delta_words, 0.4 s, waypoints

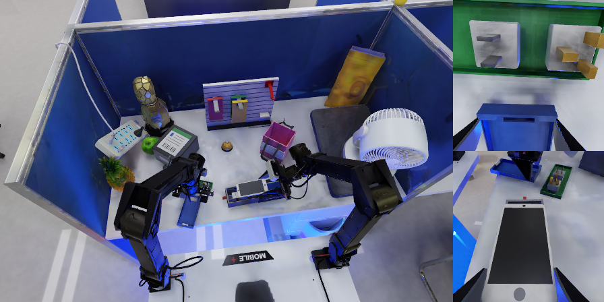R 141 855 420, -84 52 -14, -17 0 99, 58. L -132 914 392, -1 100 0, 98 1 -21, 63. Camera 939, 0 83 56, 100 0 0

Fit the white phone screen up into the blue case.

R left 60 up 2 near 22 cw 4 tipright 5 close 41 L left 41 up 5 near 7 ccw 47 close 41
